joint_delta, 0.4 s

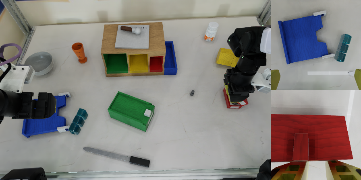R joints 4 103 67 -60 1 95, 291 -292 44, -9 -2 -100, -100 2 9, 19. L joints 3 51 54 -68 0 5, 199 315 181, 41 3 -91, -1 -100 -4, 93. Camera -41 14 619, 54 4 -84, -1 -100 -5

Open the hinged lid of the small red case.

R513475521494538518499
